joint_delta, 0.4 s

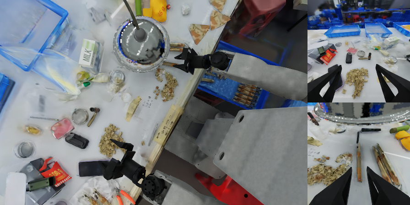R joints 33 -14 1 111 -5 -21 12, 394 -228 64, 79 24 -57, 28 -96 -1, 38. L joints -31 4 4 -126 3 26 0, 447 258 230, 93 2 -35, 2 -100 -3, 89. Camera 358 54 868, 4 -7 -100, -87 -49 0

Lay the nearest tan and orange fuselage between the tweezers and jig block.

R490497503484501503504499 L500500500500500500500499
